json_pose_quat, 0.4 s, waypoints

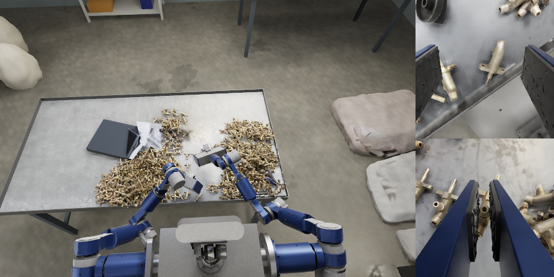R 602 -2 74, 65 23 -72, 33 -94 -1, 7. L 378 59 93, 9 -28 -96, -55 -82 19, 56. Camera -92 12 1286, 54 -3 -84, -6 -100 0
{"right": {"position": [0.602, -0.002, 0.074], "rotation": [0.066, -0.915, -0.153, -0.367], "gripper": 0.007}, "left": {"position": [0.378, 0.059, 0.093], "rotation": [0.121, 0.950, -0.277, 0.081], "gripper": 0.056}}

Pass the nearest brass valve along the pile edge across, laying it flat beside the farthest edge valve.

{"right": {"position": [0.605, 0.000, 0.055], "rotation": [0.050, -0.916, -0.161, -0.363], "gripper": 0.000}, "left": {"position": [0.365, 0.062, 0.093], "rotation": [0.080, 0.940, -0.324, 0.077]}}
